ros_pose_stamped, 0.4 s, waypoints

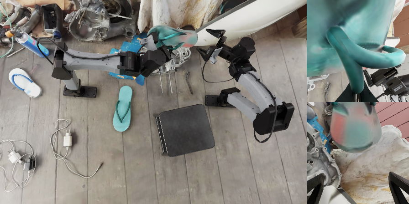R 245 -245 243, 51 85 -10, 45 -17 88, 97. L 170 -79 279, 76 -55 -34, -3 -56 83, 4. Camera -204 -29 890, 19 1 -98, 7 -100 0
right_pose: {position: {x: 0.2449, y: -0.2454, z: 0.2427}, orientation: {x: 0.368, y: 0.643, z: 0.671, w: 0.016}}
right_gripper: {position: 0.0970}
left_pose: {position: {x: 0.1695, y: -0.0792, z: 0.2788}, orientation: {x: 0.797, y: 0.184, z: 0.380, w: 0.431}}
left_gripper: {position: 0.0039}

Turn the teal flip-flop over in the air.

right_pose: {position: {x: 0.2437, y: -0.2451, z: 0.2342}, orientation: {x: 0.373, y: 0.647, z: 0.664, w: 0.013}}
right_gripper: {position: 0.0980}
left_pose: {position: {x: 0.1912, y: -0.0695, z: 0.2680}, orientation: {x: 0.791, y: 0.202, z: 0.415, w: 0.400}}
left_gripper: {position: 0.0000}
